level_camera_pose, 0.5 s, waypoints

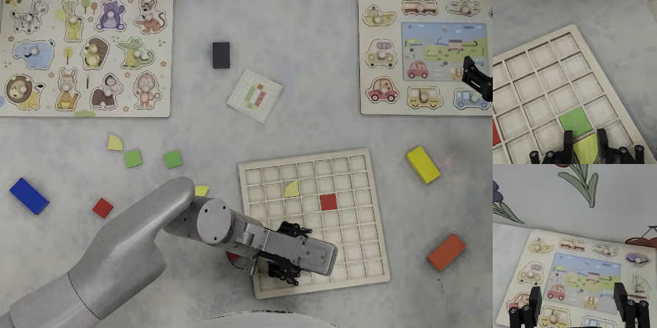R 352 817 304, -20 55 81, 97 1 24, 71. L 94 998 36, 64 74 -18, -27 0 -96, 23. Camera 1019, 0 98 19, 100 0 0
R588704326480555581597501524071 L523749259564574482473500404023

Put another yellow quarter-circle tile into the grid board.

L523749259565574483474500403038
